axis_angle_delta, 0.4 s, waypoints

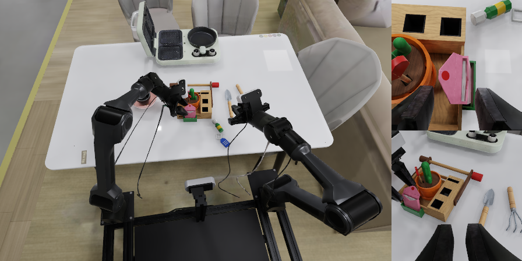R 280 -180 221, 78 32 -53, 38 -93 0, 10. L 394 18 74, -2 -57 -82, -100 4 -1, 37. Camera -188 3 885, 50 -3 -87, -7 -100 -1

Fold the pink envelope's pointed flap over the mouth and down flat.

right position: 0.0 0.0 0.0; rotation: 0.66 0.29 -0.69 0.7; gripper: 0.9
left position: 0.0 0.1 0.2; rotation: 0.01 -0.02 -1.00 0.4; gripper: 3.6
